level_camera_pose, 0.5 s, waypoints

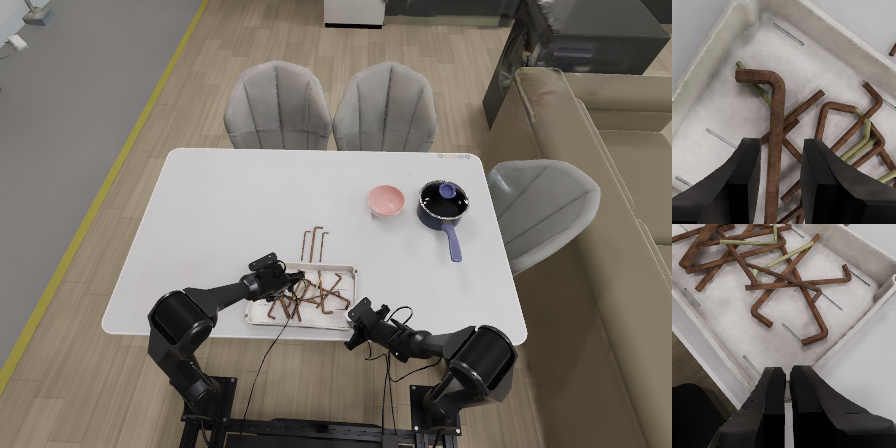R 51 992 341, -48 72 50, 72 0 70, 2. L -166 989 430, -9 95 28, 89 -5 45, 25. Camera 1045, 0 83 56, 100 0 0
R513748335452572550572500570002 L458747358491595528589495545025

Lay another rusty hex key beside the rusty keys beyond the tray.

R513748335452572550572500570003 L458750357487595527590500544026
